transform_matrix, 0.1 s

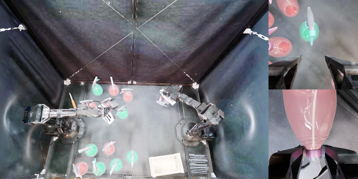R 236 -282 90, 3 -14 -99, -78 -62 6, 27. L 73 141 184, 18 -33 -93, -77 -63 8, 52. Camera -229 8 1245, 44 -2 -90, 2 -100 3
right matrix: 0.619 -0.785 0.034 0.236 -0.774 -0.616 -0.144 -0.282 0.134 0.062 -0.989 0.090; gripper: 0.027
left matrix: 0.615 -0.768 0.178 0.073 -0.697 -0.635 -0.334 0.141 0.370 0.081 -0.925 0.184; gripper: 0.052

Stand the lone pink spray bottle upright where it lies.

right matrix: 0.492 -0.847 -0.199 0.251 -0.839 -0.523 0.150 -0.284 -0.231 0.093 -0.969 0.128; gripper: 0.000
left matrix: 0.685 -0.721 0.103 0.091 -0.707 -0.693 -0.144 0.119 0.175 0.026 -0.984 0.224
